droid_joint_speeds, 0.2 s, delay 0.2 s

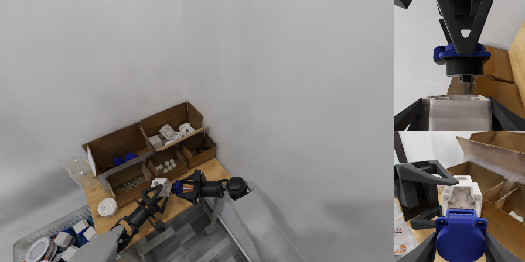R joints -3 -7 24 86 5 -3 59, 483 124 144, 13 96 -25, 99 -13 1, 49. L joints -9 44 -32 -89 -55 -20 -38, 476 189 136, 73 -66 15, -1 -24 -97, 64. Torso joints -205. Base. Camera 158 57 836, 67 1 -75, 1 -100 0

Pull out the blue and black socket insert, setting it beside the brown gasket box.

[0.00, 0.00, 0.00, 0.00, 0.01, -0.01, -0.01, 0.60, 0.00, 0.00, 0.00, 0.00, 0.00, 0.00, 0.00, 0.74, 0.000, 0.000, 0.000, 0.00]
